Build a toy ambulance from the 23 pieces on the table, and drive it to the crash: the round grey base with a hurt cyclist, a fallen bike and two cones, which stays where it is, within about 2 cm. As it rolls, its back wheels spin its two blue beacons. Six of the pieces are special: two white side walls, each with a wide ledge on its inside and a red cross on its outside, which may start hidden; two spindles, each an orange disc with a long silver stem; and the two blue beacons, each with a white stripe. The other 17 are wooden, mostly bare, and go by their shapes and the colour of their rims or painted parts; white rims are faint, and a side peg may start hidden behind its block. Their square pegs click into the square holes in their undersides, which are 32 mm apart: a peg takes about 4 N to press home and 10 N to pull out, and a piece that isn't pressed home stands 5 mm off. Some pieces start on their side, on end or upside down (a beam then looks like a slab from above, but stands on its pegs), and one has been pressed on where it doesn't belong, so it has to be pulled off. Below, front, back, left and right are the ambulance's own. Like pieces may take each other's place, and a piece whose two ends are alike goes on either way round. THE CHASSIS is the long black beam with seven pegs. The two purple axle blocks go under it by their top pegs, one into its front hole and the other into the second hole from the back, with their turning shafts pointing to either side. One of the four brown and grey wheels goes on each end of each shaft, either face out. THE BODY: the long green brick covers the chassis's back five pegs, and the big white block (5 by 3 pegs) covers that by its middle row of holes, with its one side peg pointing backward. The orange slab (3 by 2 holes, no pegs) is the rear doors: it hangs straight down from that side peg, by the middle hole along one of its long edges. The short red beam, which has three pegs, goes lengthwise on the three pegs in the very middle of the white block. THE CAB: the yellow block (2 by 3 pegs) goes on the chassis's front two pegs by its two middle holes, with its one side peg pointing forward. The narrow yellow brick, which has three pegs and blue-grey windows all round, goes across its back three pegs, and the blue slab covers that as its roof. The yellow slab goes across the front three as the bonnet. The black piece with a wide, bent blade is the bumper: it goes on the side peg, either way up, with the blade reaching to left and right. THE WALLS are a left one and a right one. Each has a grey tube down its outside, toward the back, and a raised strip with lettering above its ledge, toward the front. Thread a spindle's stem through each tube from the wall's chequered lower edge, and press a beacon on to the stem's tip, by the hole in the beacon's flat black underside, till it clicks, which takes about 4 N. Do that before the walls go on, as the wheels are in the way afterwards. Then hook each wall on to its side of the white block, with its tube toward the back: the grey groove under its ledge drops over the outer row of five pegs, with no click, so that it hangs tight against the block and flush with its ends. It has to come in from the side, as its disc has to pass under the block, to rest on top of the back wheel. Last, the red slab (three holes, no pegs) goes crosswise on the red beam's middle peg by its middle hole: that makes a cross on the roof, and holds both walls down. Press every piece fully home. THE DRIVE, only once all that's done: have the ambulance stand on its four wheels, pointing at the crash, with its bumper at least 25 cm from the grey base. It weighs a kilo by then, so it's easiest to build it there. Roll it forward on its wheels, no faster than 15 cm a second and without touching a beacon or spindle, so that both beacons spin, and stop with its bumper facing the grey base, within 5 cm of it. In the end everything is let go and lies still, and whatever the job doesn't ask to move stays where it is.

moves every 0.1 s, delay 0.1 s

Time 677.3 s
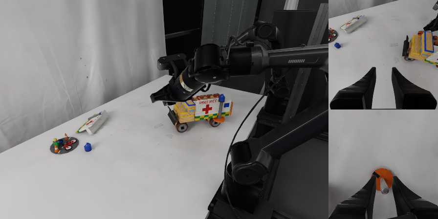C528 R526611485453587516531500595026 L504566389467567566585492552026

R509457493 L471493513509486493500
R499458492500498506500 L469494514510485492500
R490458490500497510500 L465495516511483491500
R477465487500496516500 L462496518512481490500
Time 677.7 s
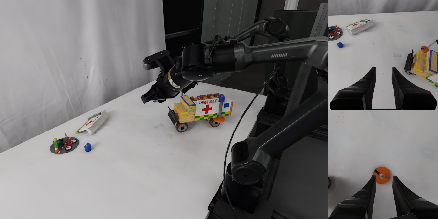C528 R526599484449585516531501595026 L495565393462564567575478563026

R468472485500495521500 L461497518513481489500
R463477483499494524500 L462498518513481489500
R462479481498494526500 L462499519513481489500
R466483479498494524500 L463500519513480489500
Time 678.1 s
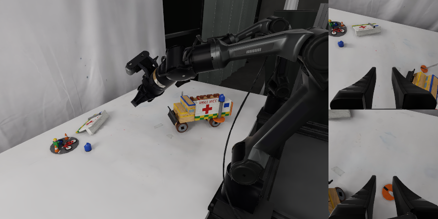C528 R515590480430570512525508597026 L484566398458561567557461572026

R468486477498494523500 L463502519513480489500
R471484476497493523500 L464504518513480489500
R473482475496493523500 L464505518513481490500
R477480473495491523500 L465507518512481490500
